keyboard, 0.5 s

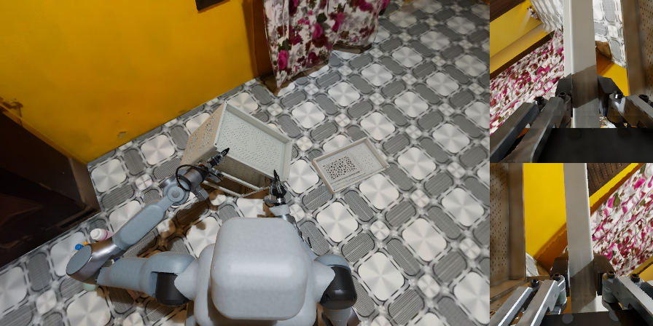R 119 1073 455, -19 -21 96, 58 -81 -7, 22. L -95 919 495, 55 34 76, -59 81 7, 22. Camera 1444, -1 90 43, 100 2 0

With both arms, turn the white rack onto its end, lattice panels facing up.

R> d7 f18 w16 k1 e2 j6 x22 L> d21 r2 w9 i1 q1 j5 x22
